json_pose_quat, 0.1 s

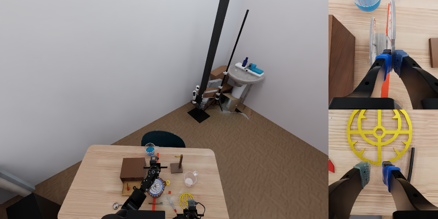R 152 -234 46, 50 1 -86, 1 -100 -1, 18. L 415 -4 146, 65 3 -76, 4 -100 0, 4. Camera -54 -70 1204, 71 1 -71, 2 -100 1
{"right": {"position": [0.152, -0.234, 0.046], "rotation": [0.007, -0.965, -0.001, -0.260], "gripper": 0.018}, "left": {"position": [0.415, -0.004, 0.146], "rotation": [0.008, -0.938, -0.021, -0.345], "gripper": 0.004}}

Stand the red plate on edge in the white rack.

{"right": {"position": [0.153, -0.234, 0.046], "gripper": 0.017}, "left": {"position": [0.414, -0.005, 0.129], "rotation": [0.009, -0.939, -0.018, -0.343], "gripper": 0.000}}
